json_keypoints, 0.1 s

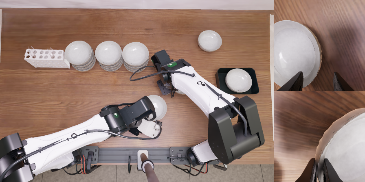R 293 -167 60, 13 -26 -96, 39 -87 29, 10. L 143 -39 86, 12 -42 -90, -88 38 -29, 37. Camera 59 -4 785, 28 -1 -96, 1 -100 1
{"right": {"points": [276.4, -135.6, 175.3, 286.8, -153.7, 56.2, 298.3, -179.6, 64.8]}, "left": {"points": [128.6, 10.9, 194.1, 117.8, -28.1, 77.6, 167.8, -49.9, 94.2]}}

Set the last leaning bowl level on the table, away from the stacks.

{"right": {"points": [277.6, -134.5, 167.4, 287.7, -157.9, 49.7, 295.6, -175.3, 55.5]}, "left": {"points": [128.5, 11.0, 194.0, 117.4, -27.9, 77.4, 168.0, -50.0, 94.2]}}
